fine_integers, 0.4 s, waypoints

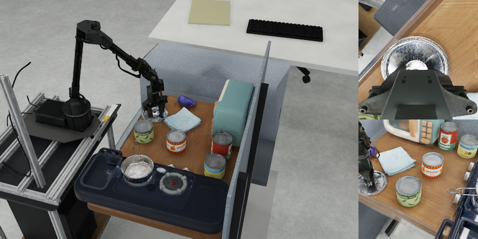R 243 141 17, 2 1 -100, 72 70 2, 33. Camera 658 -913 956, -22 72 -66, 96 29 0
24347,14143,1684,12176,28803,269,3334

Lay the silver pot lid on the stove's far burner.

24268,14135,1908,12198,28841,171,0
